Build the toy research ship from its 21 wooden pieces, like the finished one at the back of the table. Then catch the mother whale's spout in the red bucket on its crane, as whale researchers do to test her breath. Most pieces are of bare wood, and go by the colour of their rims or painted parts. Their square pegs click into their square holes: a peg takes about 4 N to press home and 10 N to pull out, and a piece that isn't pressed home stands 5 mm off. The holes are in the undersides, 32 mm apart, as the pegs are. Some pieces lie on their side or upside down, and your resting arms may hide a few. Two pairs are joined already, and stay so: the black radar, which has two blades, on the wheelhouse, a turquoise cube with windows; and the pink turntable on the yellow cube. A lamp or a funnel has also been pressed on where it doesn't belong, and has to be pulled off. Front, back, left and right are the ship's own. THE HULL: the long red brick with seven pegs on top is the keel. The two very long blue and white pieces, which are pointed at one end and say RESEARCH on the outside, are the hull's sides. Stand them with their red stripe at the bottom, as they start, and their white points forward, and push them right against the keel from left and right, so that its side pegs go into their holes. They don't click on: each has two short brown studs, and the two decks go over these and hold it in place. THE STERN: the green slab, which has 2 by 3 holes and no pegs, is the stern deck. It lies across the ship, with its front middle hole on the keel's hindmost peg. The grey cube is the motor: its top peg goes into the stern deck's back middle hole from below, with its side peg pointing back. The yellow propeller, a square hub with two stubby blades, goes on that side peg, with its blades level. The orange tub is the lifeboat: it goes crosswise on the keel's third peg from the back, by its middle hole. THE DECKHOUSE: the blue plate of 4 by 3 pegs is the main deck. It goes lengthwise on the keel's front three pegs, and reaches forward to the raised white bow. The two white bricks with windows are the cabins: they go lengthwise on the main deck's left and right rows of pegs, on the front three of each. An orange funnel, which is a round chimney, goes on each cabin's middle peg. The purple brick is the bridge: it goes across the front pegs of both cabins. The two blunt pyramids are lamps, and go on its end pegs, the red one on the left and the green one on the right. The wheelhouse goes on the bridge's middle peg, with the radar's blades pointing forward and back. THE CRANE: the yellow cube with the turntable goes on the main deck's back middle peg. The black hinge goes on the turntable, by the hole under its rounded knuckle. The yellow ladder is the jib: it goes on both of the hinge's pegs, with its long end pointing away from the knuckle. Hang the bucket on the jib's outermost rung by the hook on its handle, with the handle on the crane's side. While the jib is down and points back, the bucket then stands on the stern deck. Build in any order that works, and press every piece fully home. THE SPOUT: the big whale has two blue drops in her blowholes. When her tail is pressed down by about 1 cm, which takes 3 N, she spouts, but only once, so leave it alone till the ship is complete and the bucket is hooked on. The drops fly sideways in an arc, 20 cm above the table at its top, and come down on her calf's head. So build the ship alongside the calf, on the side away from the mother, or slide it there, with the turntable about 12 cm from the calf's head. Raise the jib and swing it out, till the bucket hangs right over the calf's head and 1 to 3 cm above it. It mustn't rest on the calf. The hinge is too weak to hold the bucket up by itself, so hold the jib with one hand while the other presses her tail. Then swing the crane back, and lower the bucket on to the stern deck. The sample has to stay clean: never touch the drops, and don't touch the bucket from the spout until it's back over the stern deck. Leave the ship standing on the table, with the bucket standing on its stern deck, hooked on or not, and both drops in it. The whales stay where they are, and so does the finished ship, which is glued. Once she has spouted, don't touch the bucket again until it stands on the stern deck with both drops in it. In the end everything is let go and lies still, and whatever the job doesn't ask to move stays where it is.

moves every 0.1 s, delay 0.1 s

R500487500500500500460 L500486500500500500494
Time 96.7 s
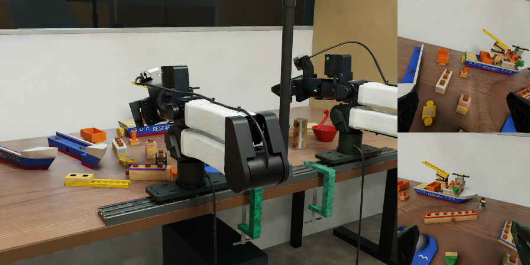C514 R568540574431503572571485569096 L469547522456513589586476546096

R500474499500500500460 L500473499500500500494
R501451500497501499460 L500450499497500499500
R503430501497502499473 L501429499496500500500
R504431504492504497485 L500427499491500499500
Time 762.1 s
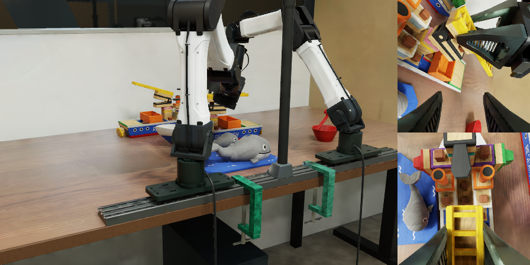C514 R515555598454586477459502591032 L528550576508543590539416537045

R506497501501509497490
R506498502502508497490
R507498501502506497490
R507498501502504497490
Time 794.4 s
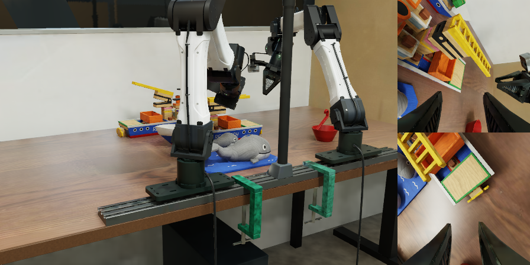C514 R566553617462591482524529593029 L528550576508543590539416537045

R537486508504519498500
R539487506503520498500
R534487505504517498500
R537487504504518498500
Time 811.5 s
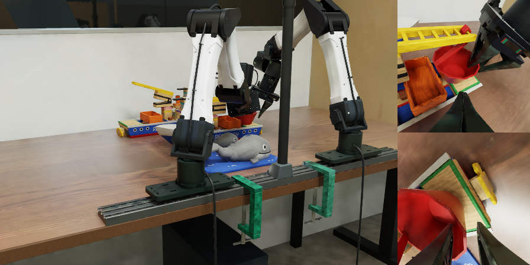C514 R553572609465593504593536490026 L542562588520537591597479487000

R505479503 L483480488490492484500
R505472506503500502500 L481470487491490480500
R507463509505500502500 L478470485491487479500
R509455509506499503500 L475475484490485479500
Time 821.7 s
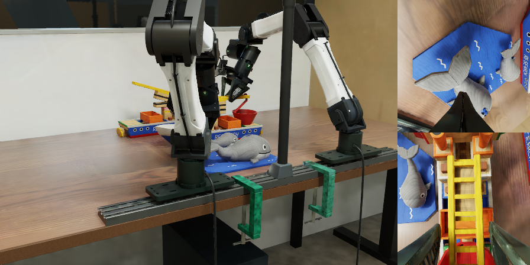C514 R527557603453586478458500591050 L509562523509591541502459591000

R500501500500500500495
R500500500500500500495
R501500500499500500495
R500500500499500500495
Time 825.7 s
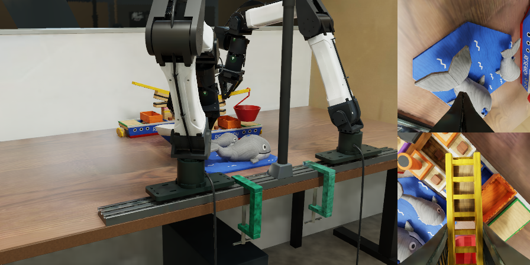C514 R526553593479597507536501593032 L509562523509591541502459591000

R496498494501518501500
R496498494501518501500
R496498494501519501500
R495498495502519501500
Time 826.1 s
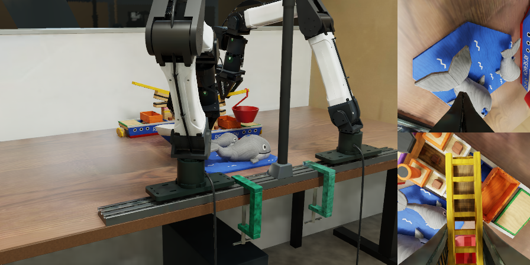C514 R525553591481598511553501585032 L509562523509591541502459591000

R495498495502518502500
R495498495502518502500
R495498496501518502500
R495498496501518502500
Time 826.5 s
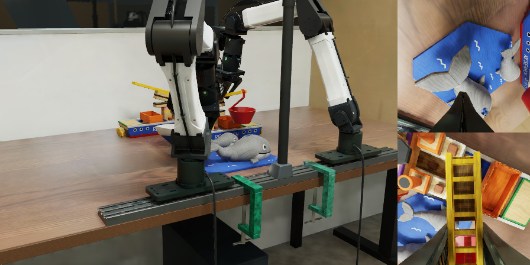C514 R524553589484598515567500574032 L509562523509591541502459591000

R494498497502518502500
R494498497502518501500
R494498497502519501500
R493497498501519501500
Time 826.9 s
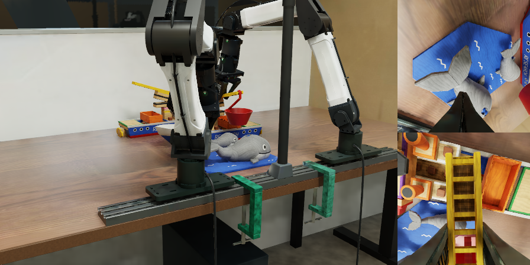C514 R522553587486597517577500563032 L509562523509591541502459591000

R492497499501518501500
R491497499502516502500
R493499499505513503500
R495501498508510504500
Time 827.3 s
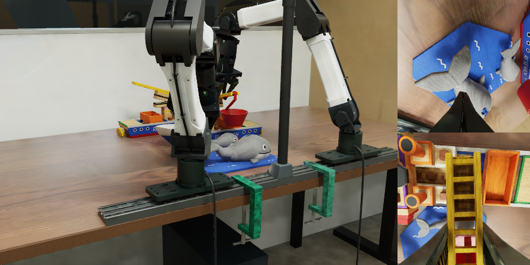C514 R521553586489597520587500550032 L509562523509591541502459591000

R496502499508506505500
R499501498507503504500
R500499500505502502500
R500498499503501501500
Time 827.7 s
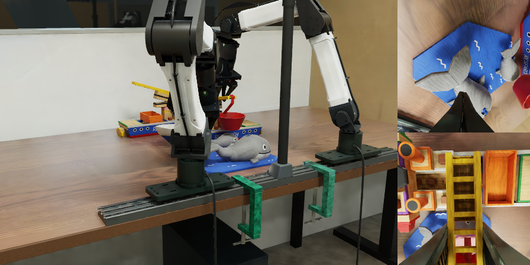C514 R520554585487595527590500544032 L509562523509591541502459591000

R499498500
R499498500
R499498500
R500498500
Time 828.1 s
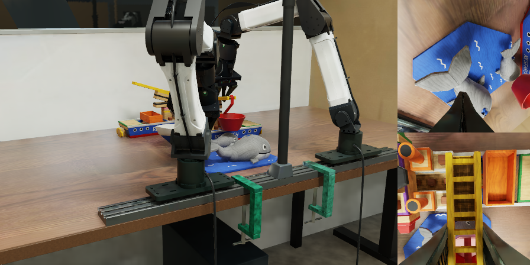C514 R520555585487595528590499543032 L509562523509591541502459591000

R500498500
R500497500
R500497500
R500497500
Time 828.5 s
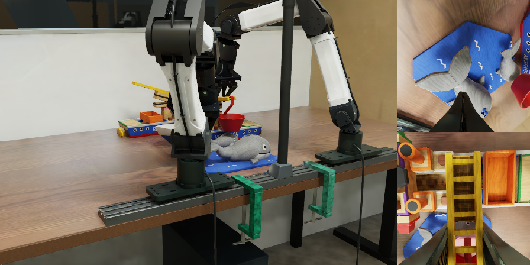C514 R520555585487595529590499543032 L509562523509591541502459591000

R500497500
R499497500
R499497501
R499497501
R499498501
R499498501
R499497501
R500498501
R499498501
R499498500
R500498501
R500498501
R499498500
R499498500
R499498500
R500498500 L502507502
R499498500 L504514503
R500498500 L504520502
R500498500 L503523499
R500498500 L503521499
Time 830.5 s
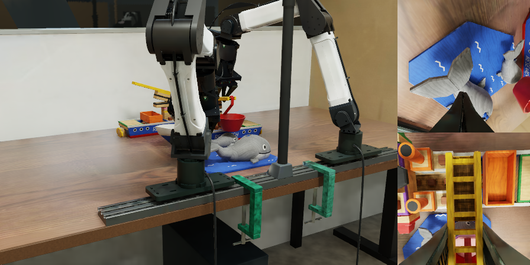C514 R520555585487595529590499543032 L509566524510590542501458591000

R500498500 L502519499
R500498500 L501515499
R500498500 L501513498
L500511499
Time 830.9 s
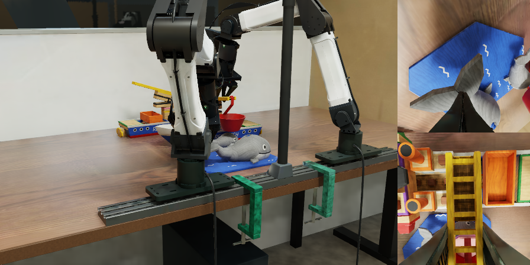C514 R520555585487595529590499543032 L510572524510591541500459591000

L499510498
L498511497
L497513496
L497513496
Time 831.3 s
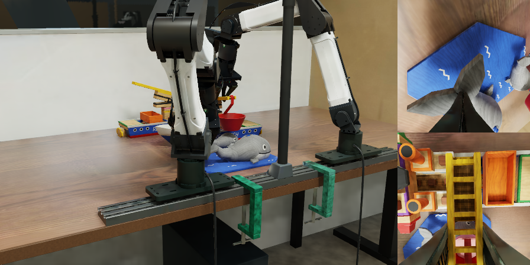C514 R520554585487595529590499543032 L509574524510590542500458591000

L496513496
L497512497
L498511497
L499508497
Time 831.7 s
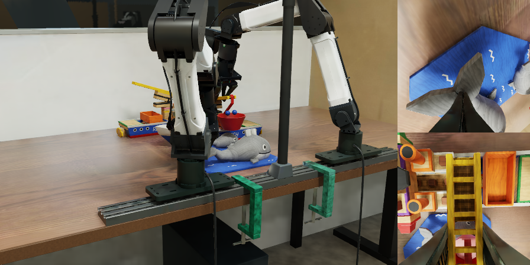C514 R520554585487595529590499543032 L509576524509590543500457590000

L499507497
L500501497
L501495498
L501486498
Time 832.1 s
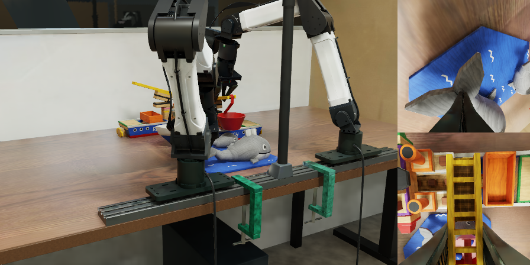C514 R520554585487595529590499543032 L508576523509590542500457590000

L502475501
L504467507
L505461513505501499500
L504465512505501499500
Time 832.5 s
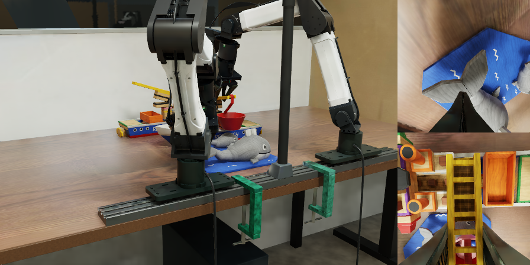C514 R520554585487595529590499543032 L508571521508593537501463593000

L504468510505501499500
L503477508504501499500
L503483508504501499500
L503489507503501499500
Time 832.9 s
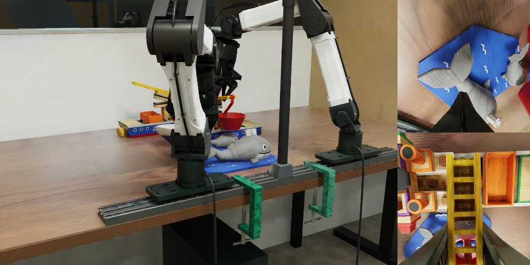C514 R520554585487595529590500543032 L508565522508592538501462592000

L503490507503501499500
L503490507503501500500
L502492505
L501495503
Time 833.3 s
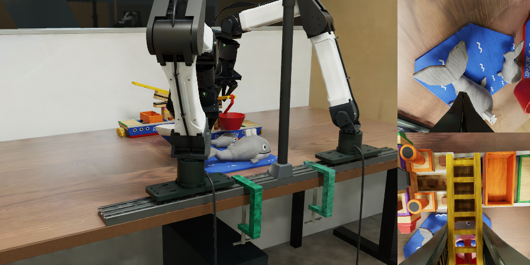C514 R520554585487595529590500543032 L509563523509591540500460592000

L501498501
hold
hold
hold
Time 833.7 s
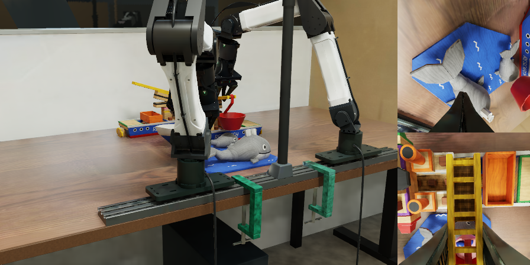C514 R520554585487595529590500543032 L509562523509591540501459591000

hold
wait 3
R499499501498499499500 L494499501499498500500
R499498502496497498500 L488497502499497501500
R499496503493494497500 L480494504499494502500
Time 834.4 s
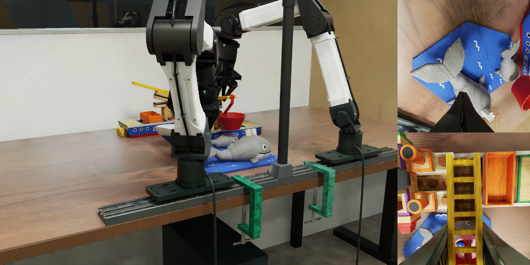C514 R520554584487595528590499544032 L508562523509591540501460592000

R498495506491492496500 L472493504498492503500
R496499508492489497500 L464490503497490503500
R496502510495488499500 L459489502497489504500
R497504508496489499500 L465490501498492503500
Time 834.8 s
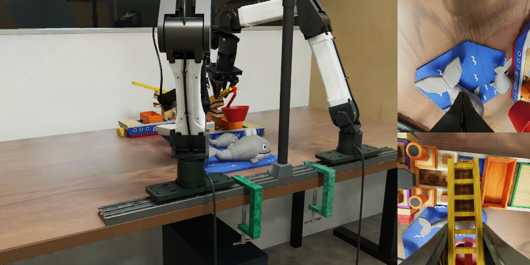C514 R521551584488597522586499551032 L500559524503593537493463593000

R498505506496489499500 L465490498497492503500
R498505506496489499500 L462490494496491503500
R499506505496489499500 L459489494496490503500
R499506505497488499500 L459488491496489503500
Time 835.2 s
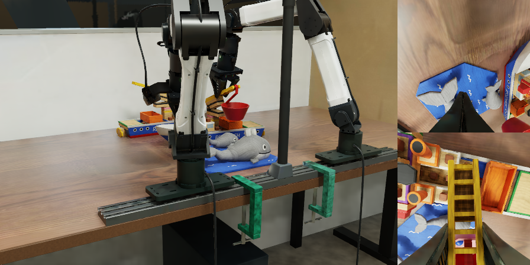C514 R521551586487597521580498559032 L488555523496594533483467593000

R500506505497488500500 L459489488496489503500
R500506505497488500500 L459489486496490503500
R501506506496489500500 L460489482495490502500
R502507505496488500500 L461488479495490502500
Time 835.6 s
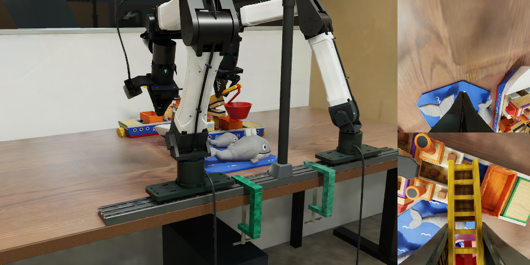C514 R522551587486597519573497568032 L475551519490596528471471591000

R502506505497488500500 L462488478495490502500
R502507505497488500500 L464488476496490501500
R502507505497487500500 L465489472495489500500
R503507505497489500500 L472492476496492500500
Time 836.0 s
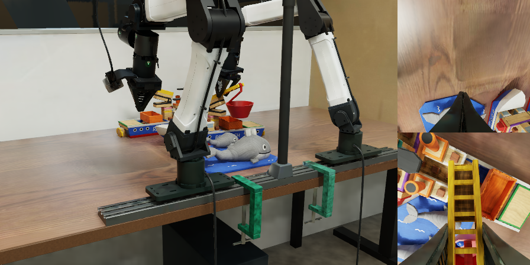C514 R523551588484597517565497576032 L463546512486597521459476588000

R504508505497488500500 L476492478496493500500
R504508506497486500500 L478492476496493500500
R505508506496484499500 L479492475497492500500
R505508507496484499500 L481493476497492500500
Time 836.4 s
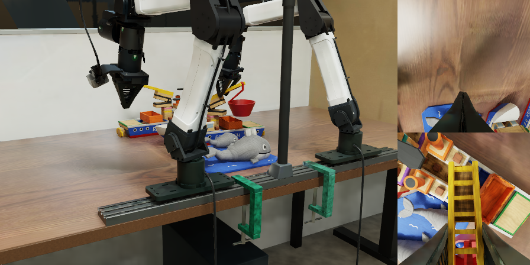C514 R523550589482597515555497583032 L456543505486598515450479584000

R504508507497483499500 L488496483498495500500
R504508507497483499500 L492499491
R504508508496483499500 L496501495
R504508508496484499500 L497501495
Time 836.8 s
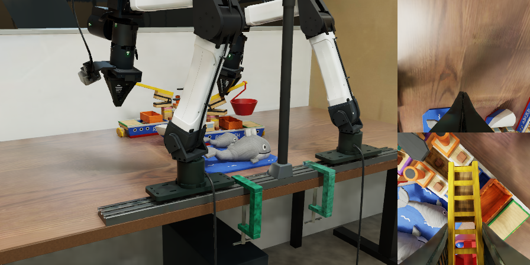C514 R524550591479597512541497591032 L452541501485598514447480582000

R503508509496484499500 L497501495
R502508510496484499500 L497501495
R501508511496483499500 L498501497
R501509511496483499500 L499501498
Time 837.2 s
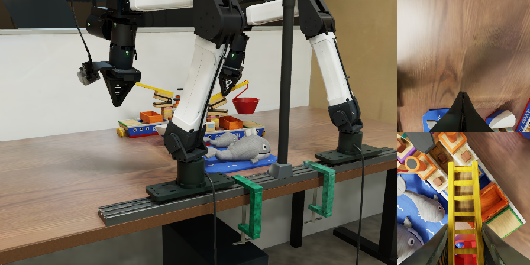C514 R526550592478597509525497597032 L452541500485598513446481582000

R500509512496484499500 L499501499
R500509512496484499500
R500509512496484499500
R500509512496484500500
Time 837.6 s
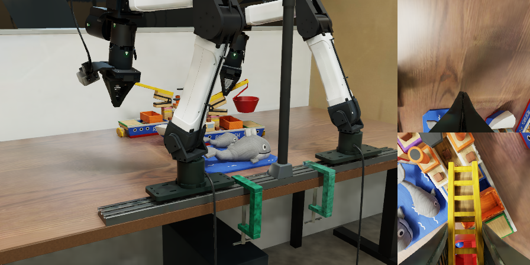C514 R526550594478597505509497600032 L452541500485598513446481582000

R500509513496484500500
R500509513496484500500
R500509513496484500500
R500509513496485500500
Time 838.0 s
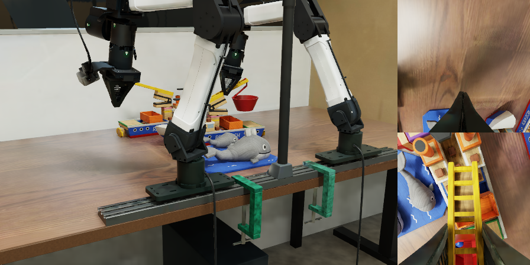C514 R526550596478598501492497600032 L452541500485598513446481582000

R500509513496485500500
R500509513496485500500
R500509513496485500500
R500510514496485501500
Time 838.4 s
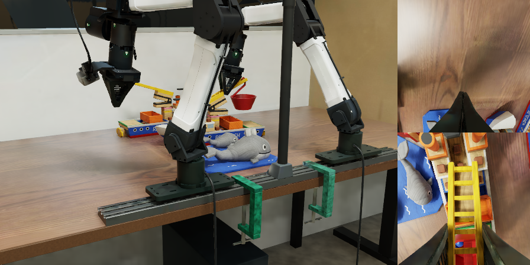C514 R525550597479598497475497597032 L452541500485598513446481582000

R499510514496486501500
R500510514496487501500
R501512513494490505500
R502514513493492508500
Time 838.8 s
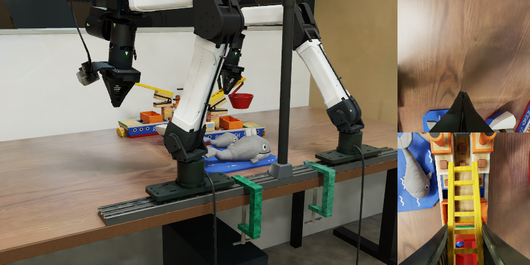C514 R525550599480598494461498592032 L452541500485598513446481582000

R503516511490496511500
R503519508489498513500
R505520506488499514500
R506520505488500514500
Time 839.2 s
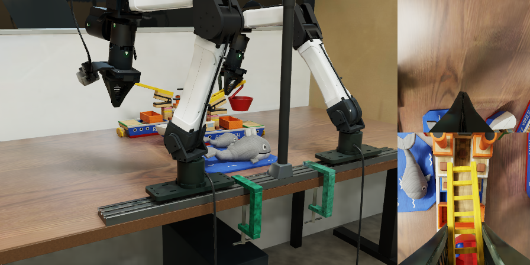C514 R525552602468594488456497590032 L452541500485598513446481582000

R504517504490500509500
R504517503490500509500
R504518503490500510500
R504518503490501510500
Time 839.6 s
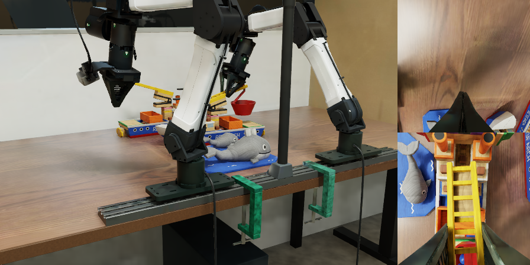C514 R526553602459589482456497590032 L452541500485598513446481582000

R503517503491501508500
R502515502493501505500
R502514502494501503500
R502514502494501502500
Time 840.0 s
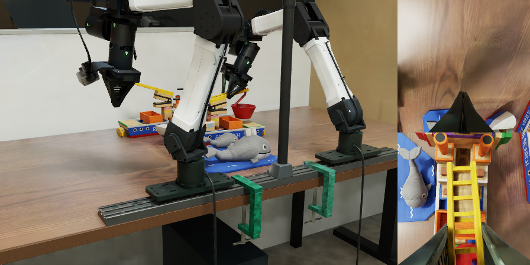C514 R526554602454586480456497590032 L452541500485598513446481582000

R502514502494501502500
R502514502494501502500
R501513502495501501500
R501512502496501500500
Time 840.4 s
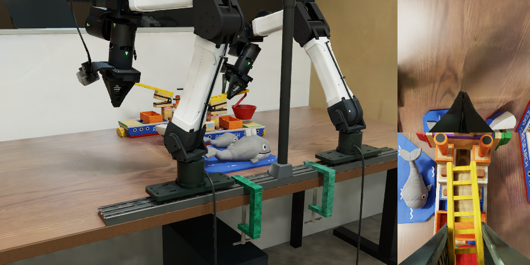C514 R527555603452585479456498590032 L452541500485598513446481582000

R501511501496501499500
R501511501497500499500
R501510501
R500509500
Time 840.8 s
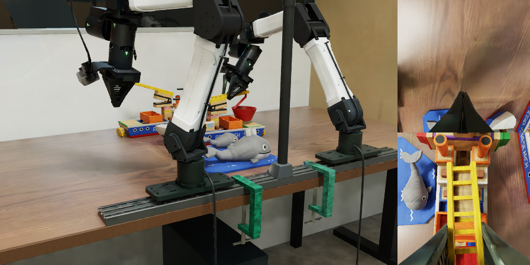C514 R527555603450583477456499590032 L452541500485598513446481582000

R500509500499500497500
R500509500499500497500
R501509500499500497500
R500508500500500496500
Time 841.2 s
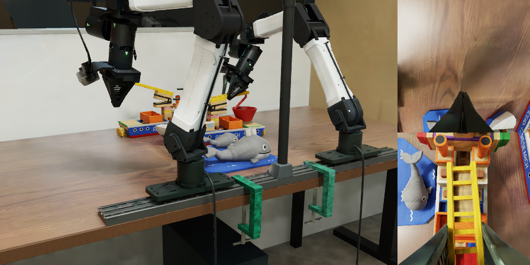C514 R527555603449583476456499590032 L452541500485598513446481582000

R500508500500500496500
R500508500500500496500
R501505498499501497500
R502501497499501499500
R502501495498502498500
R503501493498503498500
R503501492498504497500
R503500492498505497500
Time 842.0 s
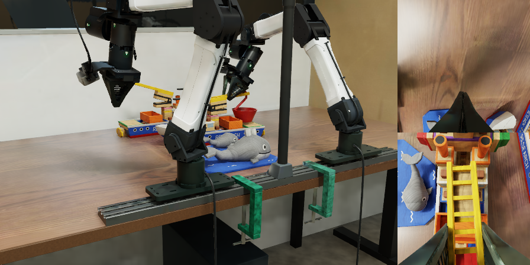C514 R527556603448582475457500590032 L452541500485598513446481582000

R503499493498506498500
R503497493499506500500
R503497493498505501500
R502498493497504501500
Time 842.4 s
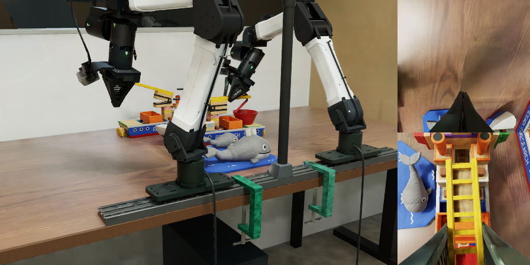C514 R528557602447581477461500592032 L452541500485598513446481582000

R501498493496503502500
R501498493497502502500
R501499494497502503500
R501499494497501503500
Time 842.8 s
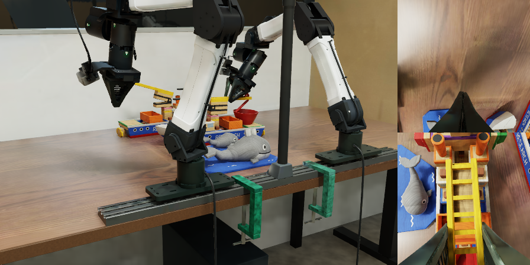C514 R528557602443579477463500593032 L452541500485598513446481582000

R500499493497501503500
R500499493497500502500
R500499493
R500499493
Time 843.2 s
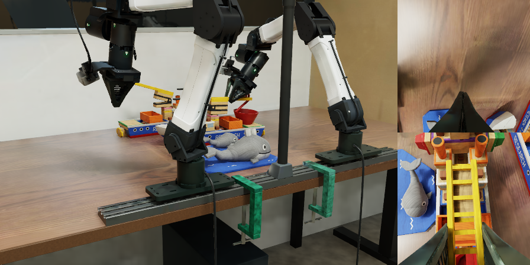C514 R528558602440576476463500593032 L452541500485598513446481582000

R500499494
R500500494
R500500494
R500500494
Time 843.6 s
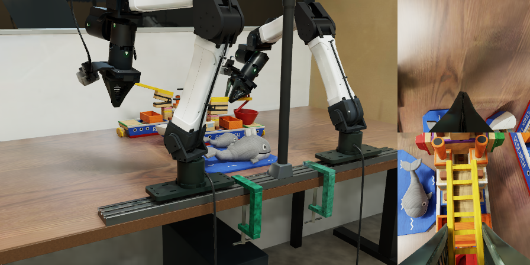C514 R528558602440576476463501593032 L452541500485598513446481582000

R501500495
R501499497
R501499498
R501499498
